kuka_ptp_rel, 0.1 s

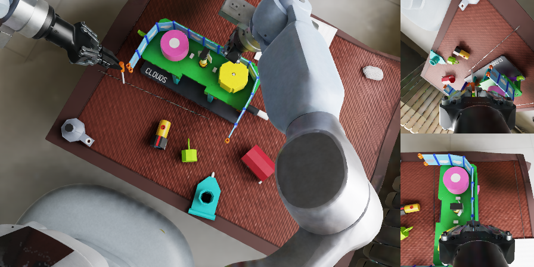R joints 39 74 -106 59 66 -15 -47, 599 -61 135, 1 31 -95, 100 -2 0, 3. L joints -33 -26 86 -101 93 -32 -29, 441 117 212, 9 -69 -72, 75 52 -40, 9. Camera 266 -169 1118, 13 7 -99, 45 -89 0

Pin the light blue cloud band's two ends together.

R: GRIP(0.0)
L: PTP_REL {A1 -0.47, A2 -0.01, A3 0.39, A4 0.04, A5 6.33, A6 4.67, A7 -1.89}
L: GRIP(0.0)
